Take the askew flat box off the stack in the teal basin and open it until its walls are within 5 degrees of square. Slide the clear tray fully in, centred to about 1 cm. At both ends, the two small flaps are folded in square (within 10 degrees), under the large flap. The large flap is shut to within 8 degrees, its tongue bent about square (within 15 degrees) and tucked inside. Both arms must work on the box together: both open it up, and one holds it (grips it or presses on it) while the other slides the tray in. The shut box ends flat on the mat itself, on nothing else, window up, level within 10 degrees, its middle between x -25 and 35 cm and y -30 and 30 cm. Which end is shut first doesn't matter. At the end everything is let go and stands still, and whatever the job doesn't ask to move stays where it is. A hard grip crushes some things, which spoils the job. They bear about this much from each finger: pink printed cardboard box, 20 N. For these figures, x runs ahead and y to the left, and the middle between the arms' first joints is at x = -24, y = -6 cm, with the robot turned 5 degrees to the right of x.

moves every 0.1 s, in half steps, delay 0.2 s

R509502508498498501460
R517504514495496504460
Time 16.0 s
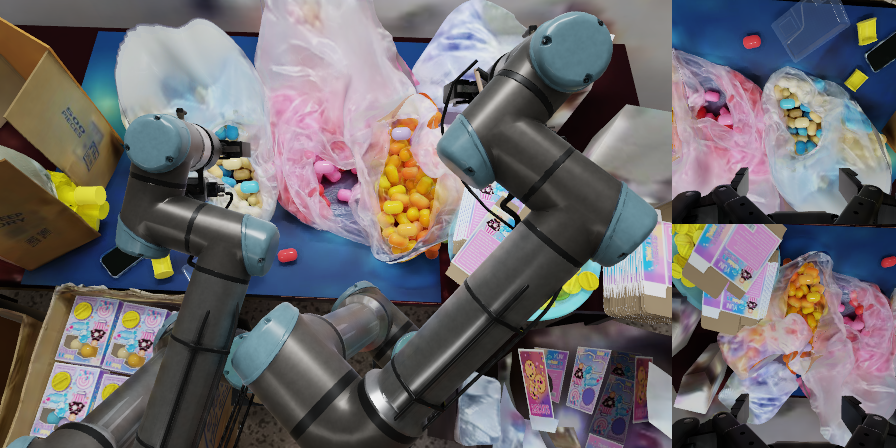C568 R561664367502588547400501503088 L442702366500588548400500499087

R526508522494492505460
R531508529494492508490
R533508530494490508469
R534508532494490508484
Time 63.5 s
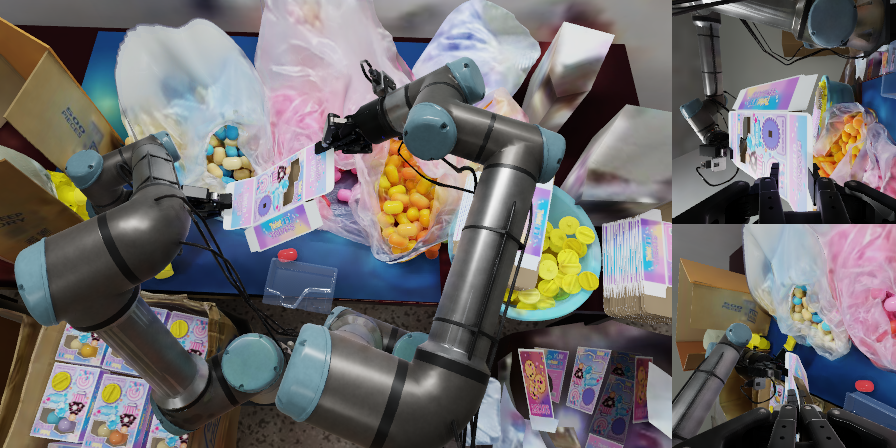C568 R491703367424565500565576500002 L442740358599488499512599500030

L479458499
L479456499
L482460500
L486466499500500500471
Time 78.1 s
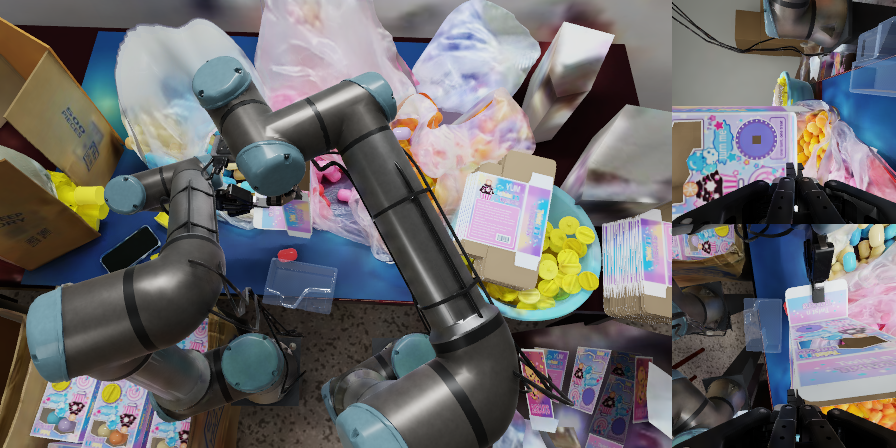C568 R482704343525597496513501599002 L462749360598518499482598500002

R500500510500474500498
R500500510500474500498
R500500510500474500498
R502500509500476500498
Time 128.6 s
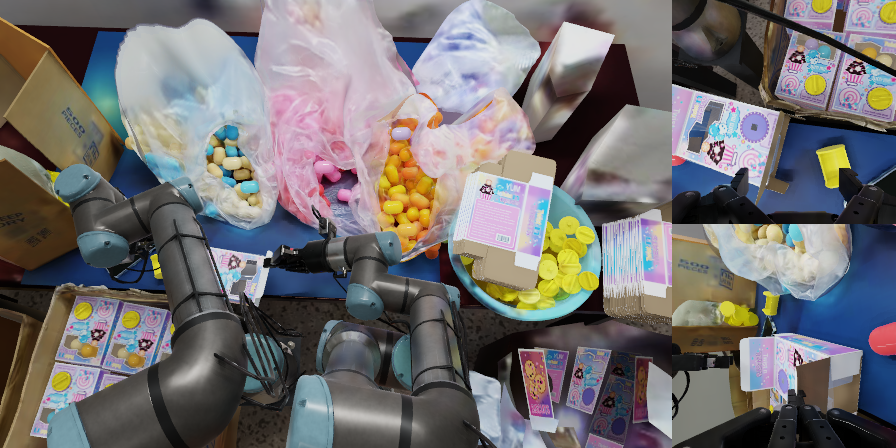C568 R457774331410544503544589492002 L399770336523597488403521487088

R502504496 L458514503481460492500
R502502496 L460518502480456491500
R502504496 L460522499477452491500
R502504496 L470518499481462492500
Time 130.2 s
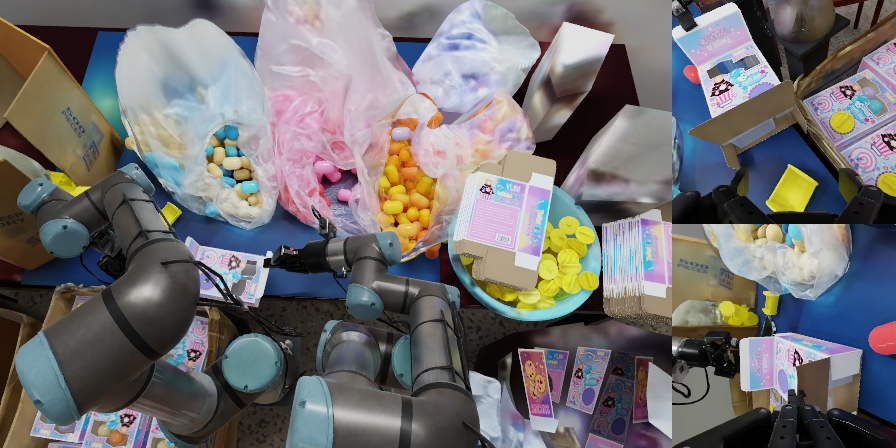C568 R457774331411545503544589492002 L389783333548586482444515419088

R500502497 L515530487482466494500
R502502496 L512524490486472496500
R502502496 L515522490489476496500
R502502496 L515520490491478495500
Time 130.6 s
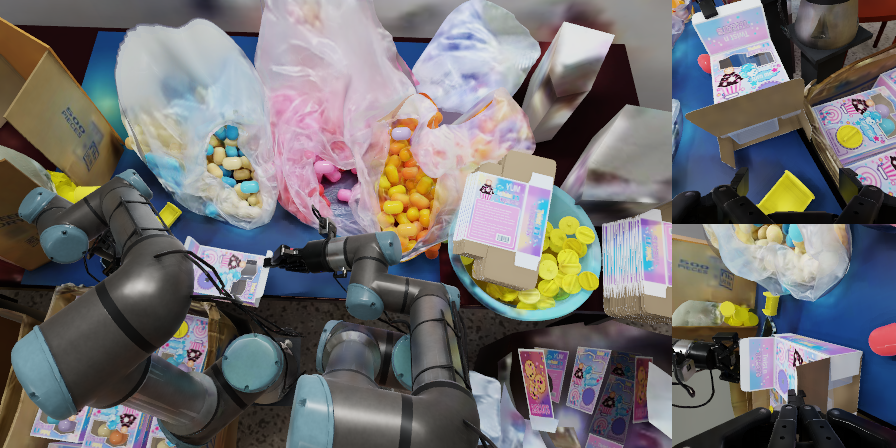C568 R457774331411545503544589492002 L391786332553583483457510410088

R502504499 L516520492492480496500
L516518492492480496500
L515516493492482496500
L515516493492484496500
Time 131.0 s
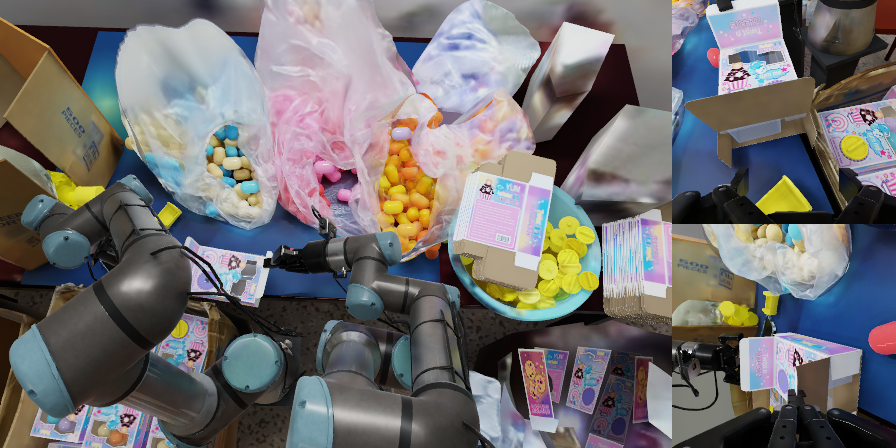C568 R457774331411545503544589492001 L393789331556582485465507407088

L512512495493488498500
R500502497 L512510495495490497500
R502502496 L510510497496490498500
R502502496 L510510497496490498500
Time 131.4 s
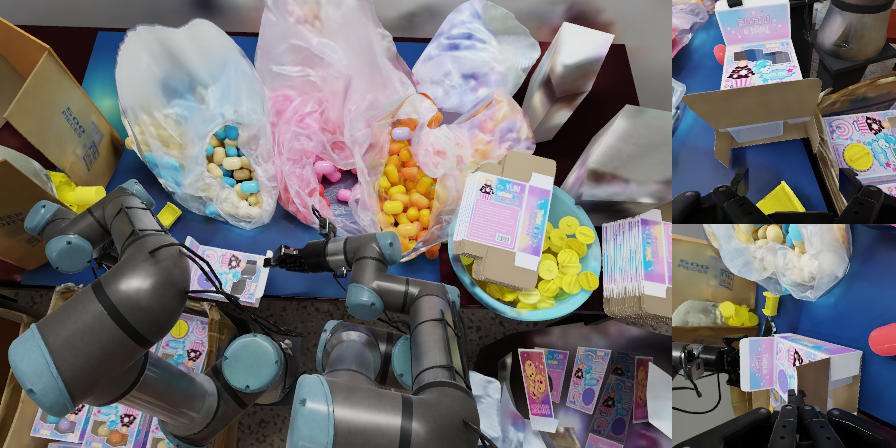C568 R457774331411545503544589492001 L394790330557581486470505405088

R502502496 L509510495496490498500
R502502499 L509508495496492498500
R502502499 L509508495496492498500
L507506496496494498500
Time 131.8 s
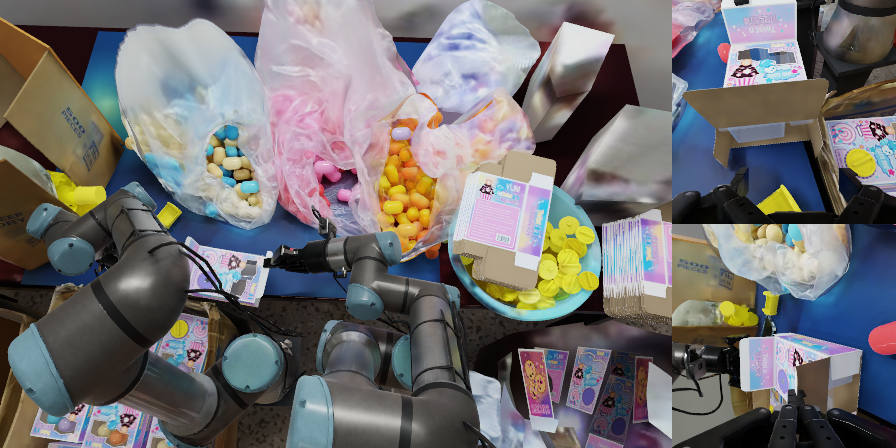C568 R457774331411545503544589492001 L395791330559580487474503403088

L507506496497494500500
L507506496497494500500
L507506496497494500500
L506506498497494500500
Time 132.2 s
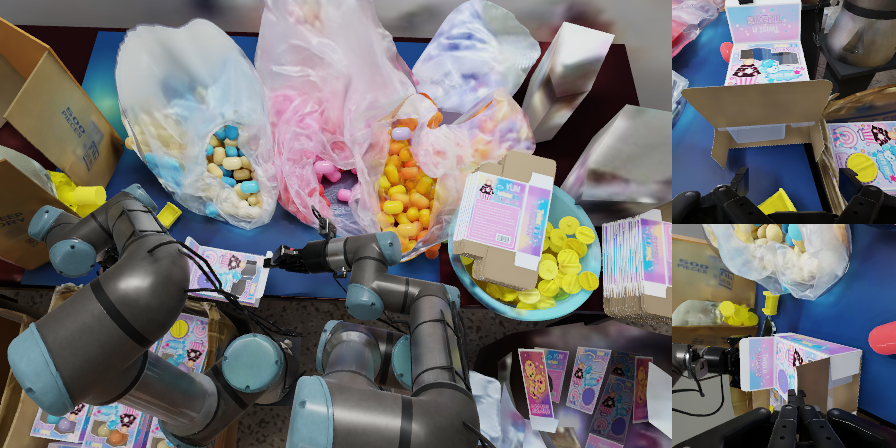C568 R457774331411545503544589492001 L396792330559580487476502403088

L506504498497494500500
L506504498499494498500
L506504498499494498500
L506504498499494498500
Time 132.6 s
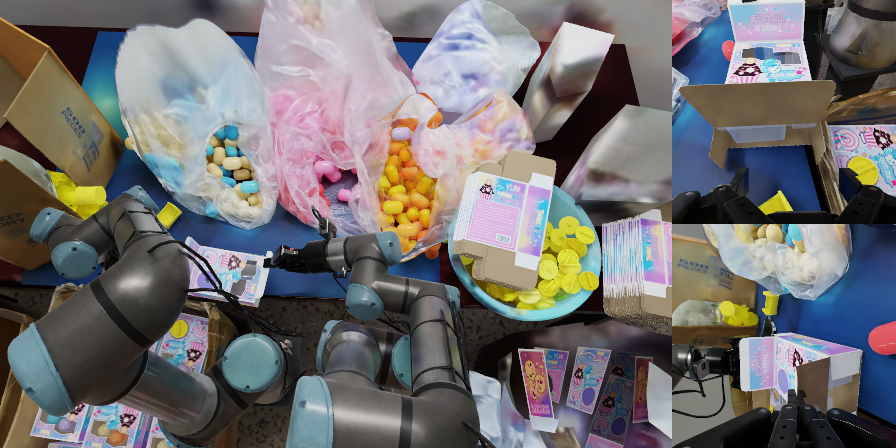C568 R457774331411545503544589492001 L397793329560579488479501402088

L506506498496494498500
L506504498
L504504499
L503502497
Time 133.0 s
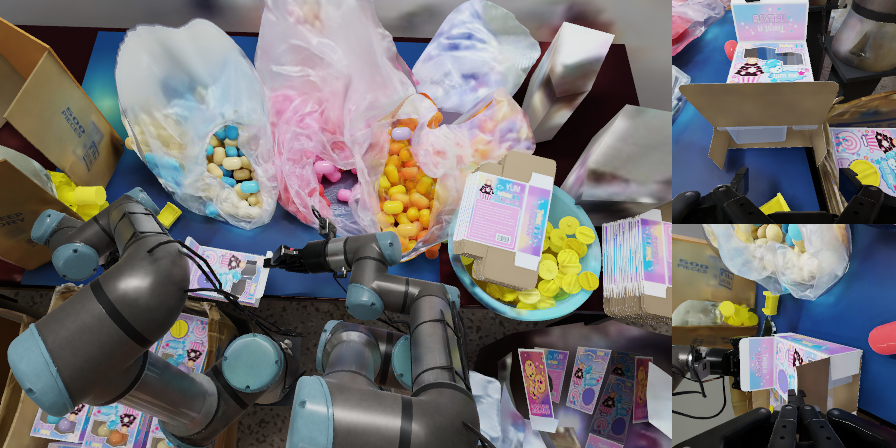C568 R457774331411545503544589492001 L398793329560579488481500402088

hold
hold
hold
hold
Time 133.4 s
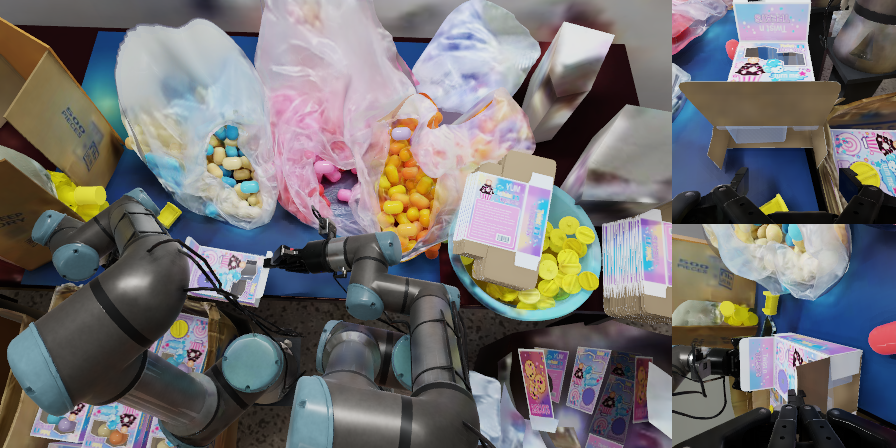C568 R457774331411545503544589492001 L398794329561578488482499402088

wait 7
L512504498
L523506497
L524506498
L532506497
L536506496
L532506495
L526504510
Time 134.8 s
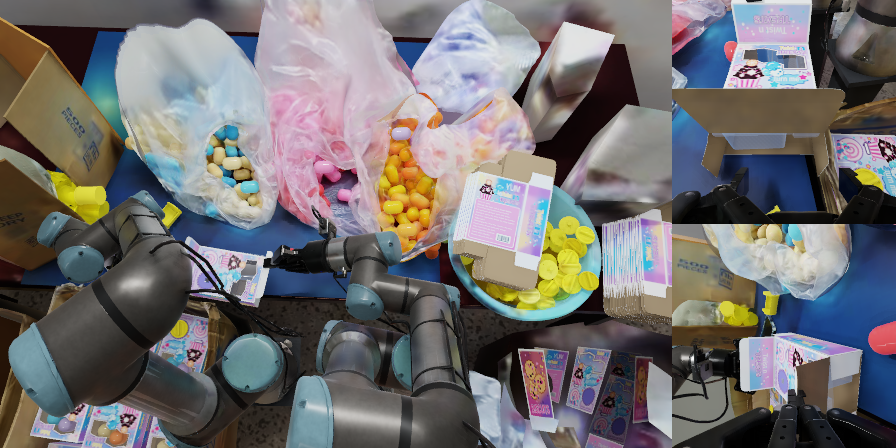C568 R457774331411545503544589492001 L401795328561578488482499402088

L521502522
L515500534
L510500541
L511500538501500502476
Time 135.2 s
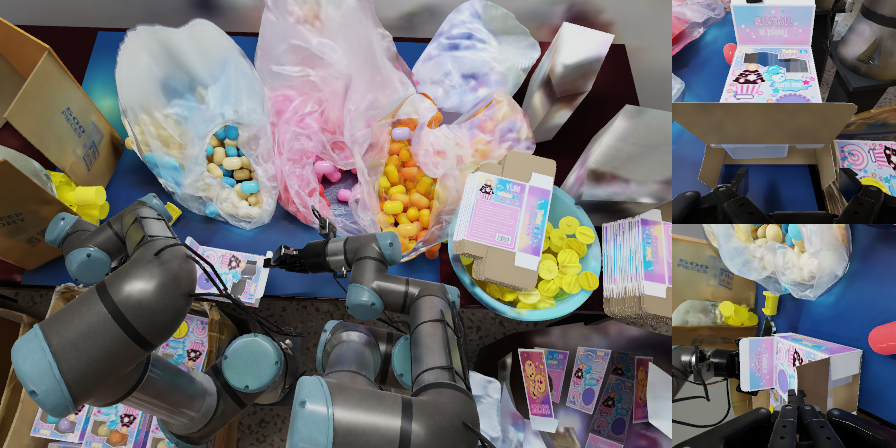C568 R457774331411545503544589492001 L404795329561578488482499402088

L509500536501500502476
L510500525501500502476
L514500517
L515500509500500500488
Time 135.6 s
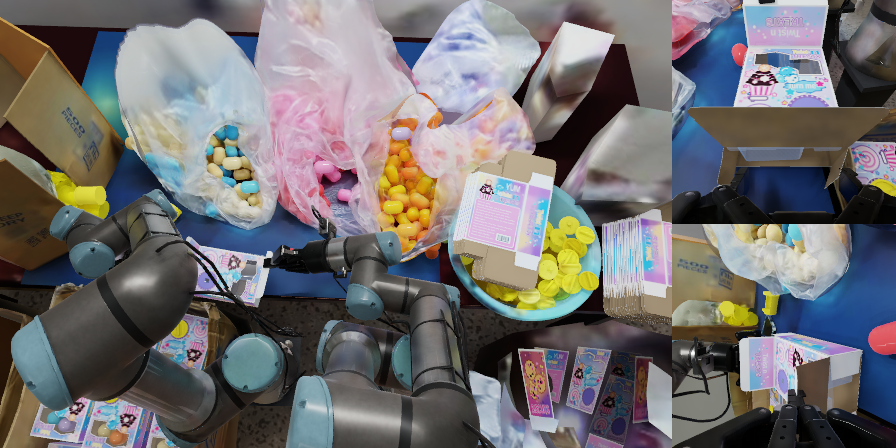C568 R457774331411545503544589492001 L406795334561579488482499402077

L517500504
L502496506500500500524
L486494509500500500524
L472492513500500500524
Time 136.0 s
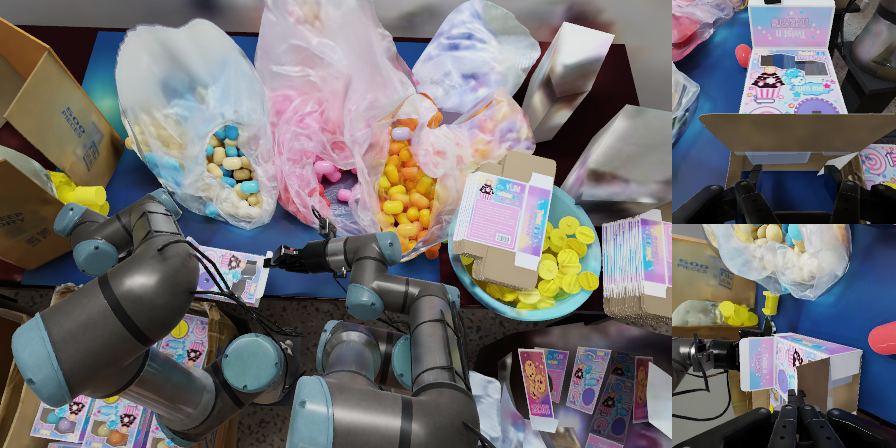C568 R457774331411545503544589492001 L407795335561579488482499402064

L472492513500500500524
L466494512500500500512
L463494512
L459492513
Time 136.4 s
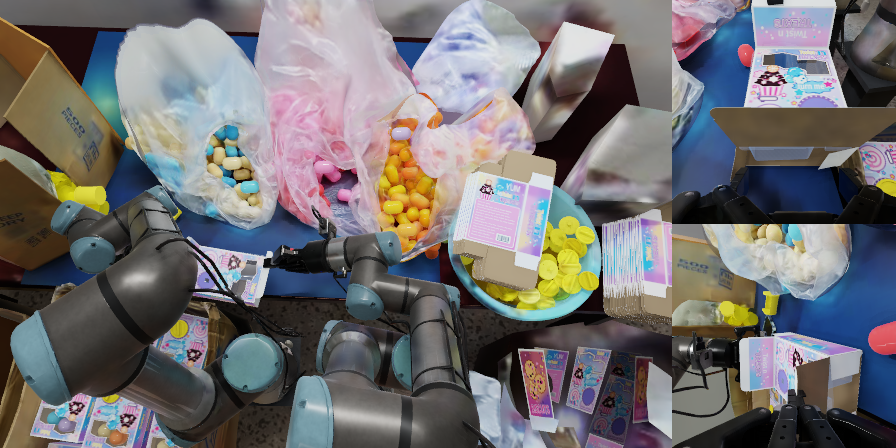C568 R457774331411545503544589492001 L405795336561578488482499402088

L466494512
L477496522
L489498530
L495498532
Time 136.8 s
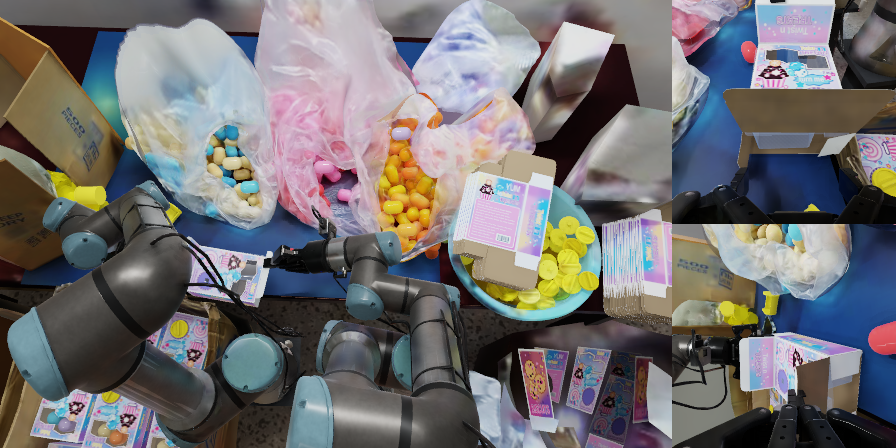C568 R457774331411545503544589492001 L400794338561578488482499402088

L503498539
L506498542
L507498541
L516502529
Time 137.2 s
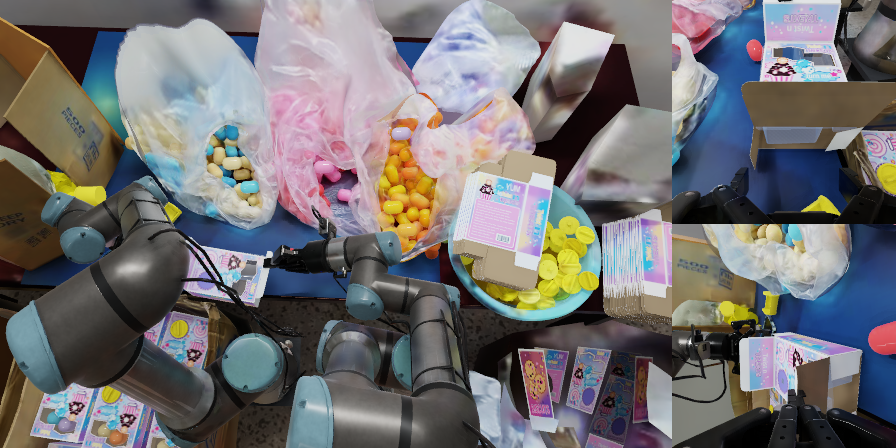C568 R457774331411545503544589492001 L400794341561578488482499402088

L525504518
L526506510
L533508502
L534506498
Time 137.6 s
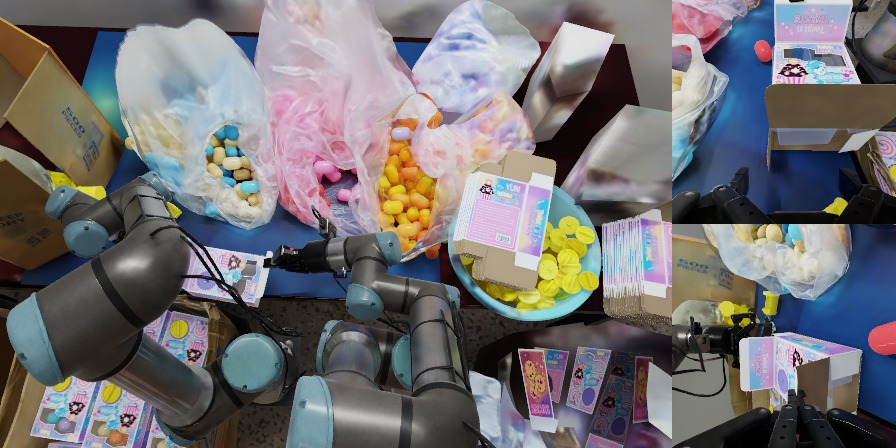C568 R457774331411545503544589492001 L402794344561578488482499402088

L533506496
L524504488
L513502481
L504500476
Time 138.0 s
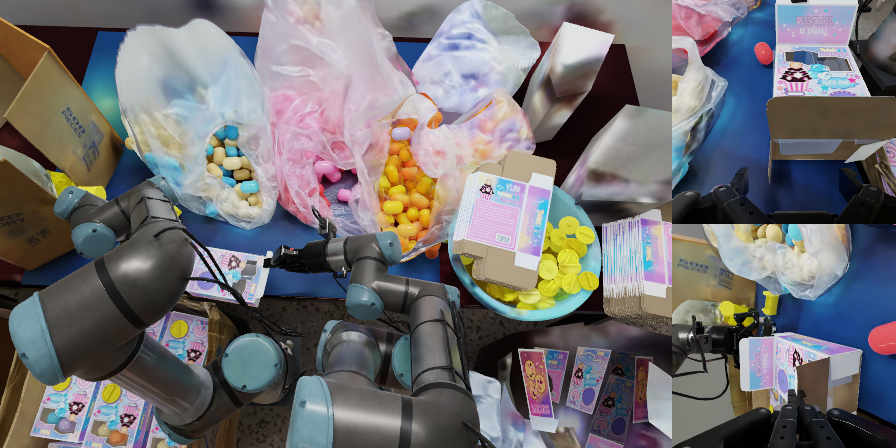C568 R457774331411545503544589492001 L406795344561578488482499402088

L500500474
L496500473
L495498475
L495498475
